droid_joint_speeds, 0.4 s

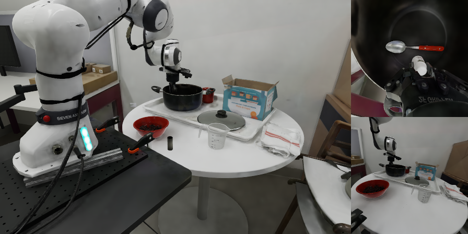R joints 2 66 22 -73 -29 133 -111, 691 227 50, 0 -1 -100, -61 -80 1, 45. Camera -217 -611 482, 68 61 -40, 67 -74 0

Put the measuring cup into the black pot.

[0.00, 0.01, 0.00, 0.02, 0.01, -0.02, -0.01, 0.32]
